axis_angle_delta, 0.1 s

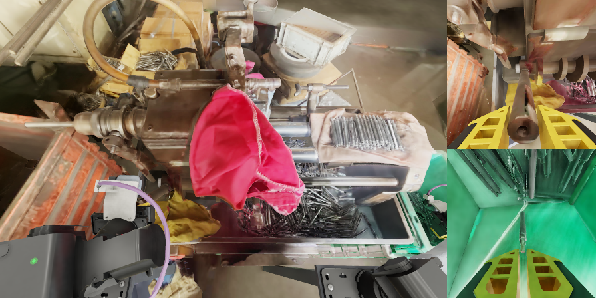R 135 -754 -243, -47 -4 -88, -1 -100 5, 4. L 149 191 82, 67 3 -74, -1 -100 -5, 26. Camera 48 1 539, 48 1 -88, 1 -100 -1

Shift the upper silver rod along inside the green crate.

right position: -0.8 0.6 0.4; rotation: 0.51 0.80 0.32 3.4; gripper: 0.1
left position: 0.0 0.0 0.0; rotation: -0.70 -0.48 0.53 0.1; gripper: 0.0
